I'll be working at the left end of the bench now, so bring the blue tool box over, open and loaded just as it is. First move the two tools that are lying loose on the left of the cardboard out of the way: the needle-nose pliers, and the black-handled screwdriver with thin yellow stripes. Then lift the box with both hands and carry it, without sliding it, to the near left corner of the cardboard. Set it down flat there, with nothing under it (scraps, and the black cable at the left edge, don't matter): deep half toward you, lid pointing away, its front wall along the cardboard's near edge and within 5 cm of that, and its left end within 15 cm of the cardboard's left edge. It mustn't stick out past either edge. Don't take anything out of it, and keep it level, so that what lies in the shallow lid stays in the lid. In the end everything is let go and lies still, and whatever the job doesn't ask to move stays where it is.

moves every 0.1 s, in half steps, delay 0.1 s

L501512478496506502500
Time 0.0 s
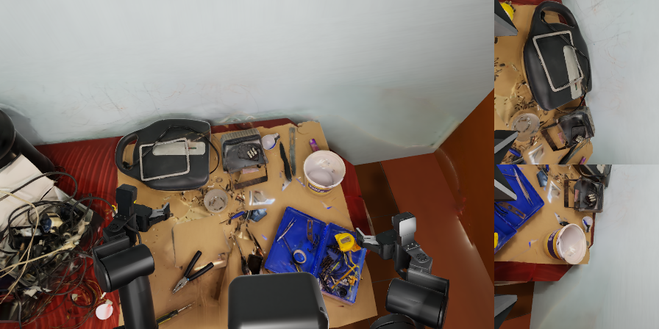C563 R589758335474558577595501531107e586752221 L429759354523559578597496475107e437755242

L501524456490512503500
L500536438488516505490
L498540432486518505490
L498538438486516505492
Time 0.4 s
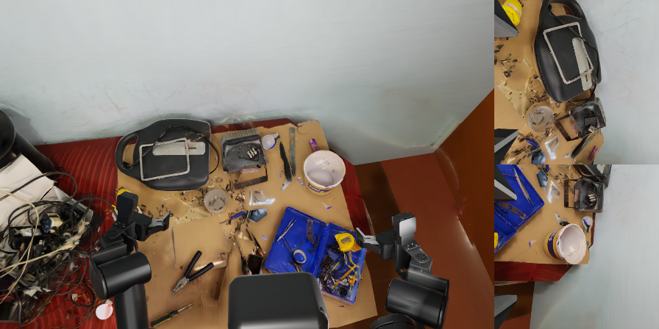C563 R589758335474558577595501531107e586752221 L430764345529563572594496466102e433754235

L497536440488514507492
L500538436488516507494
L501534442488514505500e469478446
L501534442488516507493e467474446
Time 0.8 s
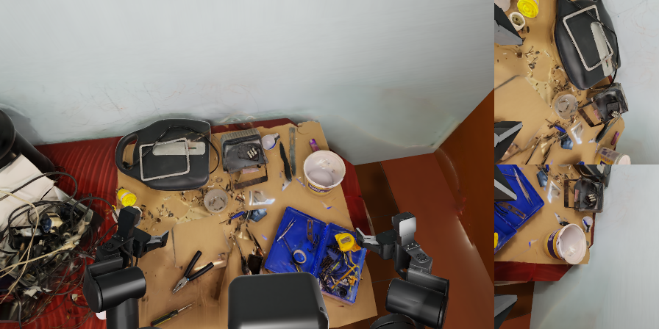C563 R589758335474558577595501531107e586752221 L430771334534569563590496456092e428751224

L496536436488518509494
L499534444490514507500
L499534444490514507493
L502536436488516507494
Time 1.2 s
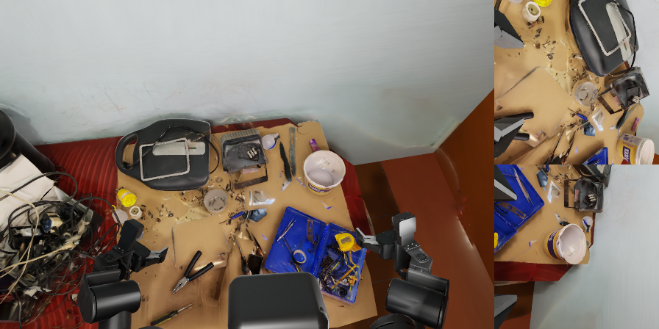C563 R589758335474558577595501531107e586752221 L430777323537575555584497447085e424747215

L501532444490514507500
L501532444490514509493
L500534436488518509494
L501530444490514507500
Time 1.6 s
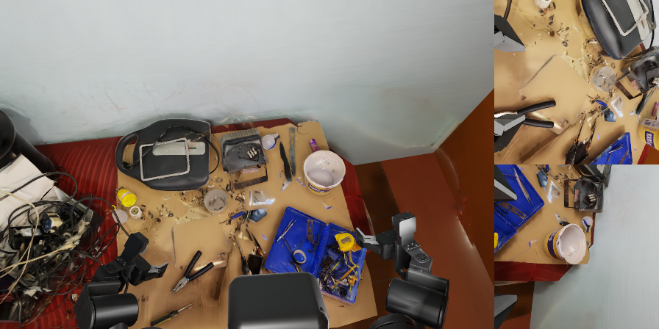C563 R589758335474558577595501531107e586752221 L431783311539580545577498436076e421741205

L499532442490514509493
L500536436491516511494
L499534442490514509495
L501534440490516509493
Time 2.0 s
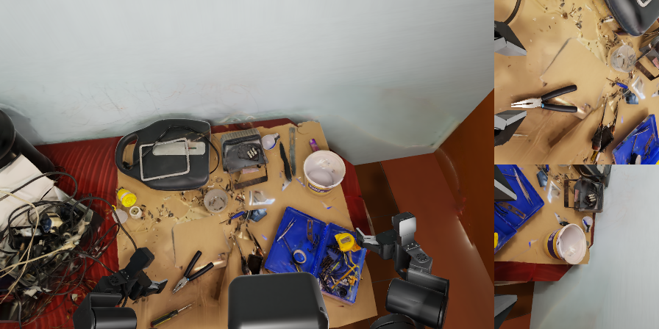C563 R589758335474558577595501531107e586752221 L431788301539584537571499430070e419736198

L498536434491518511494
L498534438490514509500
L498534438490514509492
L500536436493518510493
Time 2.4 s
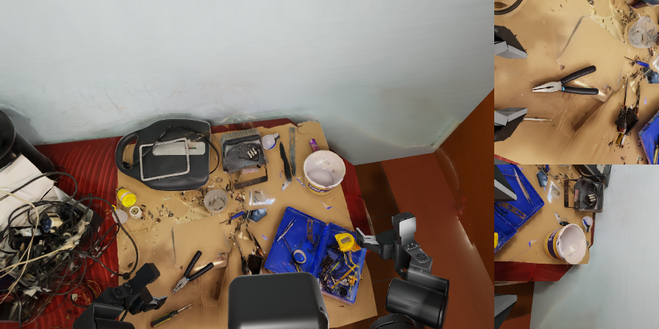C563 R589758335474558577595501531107e586752221 L431795290537588529563499422063e418729192

L502536436493518510495
L502524458494508506500
L500518466494506504492
L500518466496510504493
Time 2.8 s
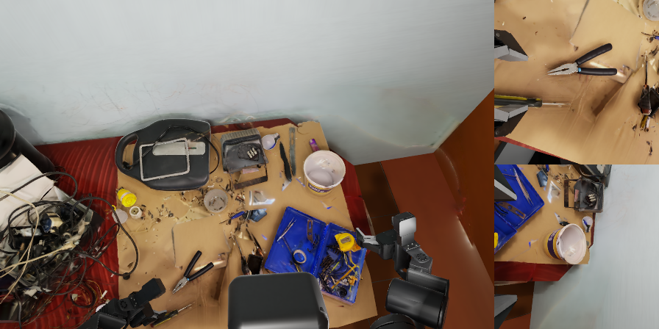C563 R589758335474558577595501531107e586752221 L432800281534591522555500417057e417724188

L500518466496510506495
L500516470496506506500
L503512476496506502500
L503510480498506502500
